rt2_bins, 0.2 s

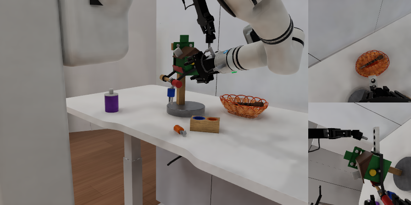R 316 -95 176, 28 93 -24, 29 -32 -90, 41. L 467 -51 276, 32 -19 -93, -55 -83 -2, 24. Camera -362 -607 282, 69 68 -24, 70 -71 0

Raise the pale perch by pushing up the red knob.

0 124 134 118 143 146 115 88 128 128 128 128 128 128 255
